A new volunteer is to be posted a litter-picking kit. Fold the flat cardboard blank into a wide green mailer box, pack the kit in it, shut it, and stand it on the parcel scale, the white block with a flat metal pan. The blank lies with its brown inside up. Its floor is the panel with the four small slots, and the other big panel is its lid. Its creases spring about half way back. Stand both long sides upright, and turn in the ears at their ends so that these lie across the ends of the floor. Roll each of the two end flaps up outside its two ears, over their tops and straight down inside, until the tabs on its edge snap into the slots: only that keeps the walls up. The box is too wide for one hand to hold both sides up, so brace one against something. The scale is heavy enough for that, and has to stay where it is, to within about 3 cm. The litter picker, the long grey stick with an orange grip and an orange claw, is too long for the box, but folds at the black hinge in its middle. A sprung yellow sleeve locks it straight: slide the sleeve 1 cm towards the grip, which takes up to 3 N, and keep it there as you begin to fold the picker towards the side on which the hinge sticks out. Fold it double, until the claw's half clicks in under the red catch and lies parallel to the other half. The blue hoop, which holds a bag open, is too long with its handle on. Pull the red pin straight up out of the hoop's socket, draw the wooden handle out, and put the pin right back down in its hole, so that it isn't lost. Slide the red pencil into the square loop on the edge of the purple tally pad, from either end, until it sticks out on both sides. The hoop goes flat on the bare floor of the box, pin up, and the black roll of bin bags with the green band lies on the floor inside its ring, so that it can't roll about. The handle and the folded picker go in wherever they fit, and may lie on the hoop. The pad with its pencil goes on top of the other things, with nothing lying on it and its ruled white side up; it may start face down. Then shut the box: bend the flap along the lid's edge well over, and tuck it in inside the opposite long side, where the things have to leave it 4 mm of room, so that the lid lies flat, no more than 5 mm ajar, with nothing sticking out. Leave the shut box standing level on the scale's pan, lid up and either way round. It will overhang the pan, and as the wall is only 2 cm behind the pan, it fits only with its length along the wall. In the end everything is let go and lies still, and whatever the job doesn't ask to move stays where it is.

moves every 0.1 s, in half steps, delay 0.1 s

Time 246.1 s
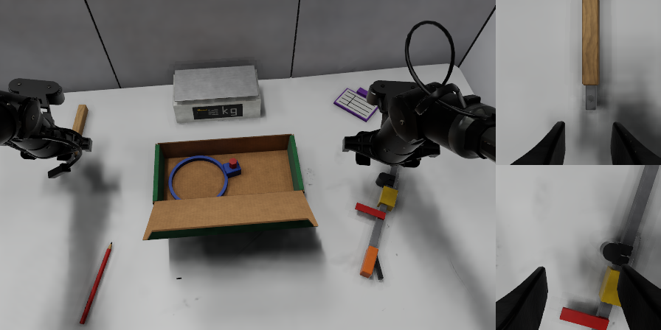C557 R557647348502594533600500492049 L413655355484593534599517501031

L504514498
L504510498
L502506498
hold
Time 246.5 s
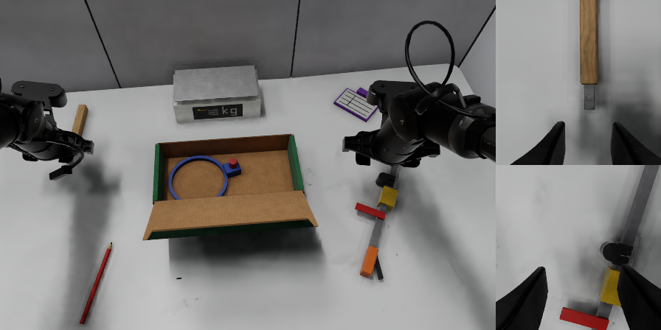C557 R557647348502594533600500492049 L413656355483593534598517500031

hold
hold
L497526512500498500500
L493550523
L489562529
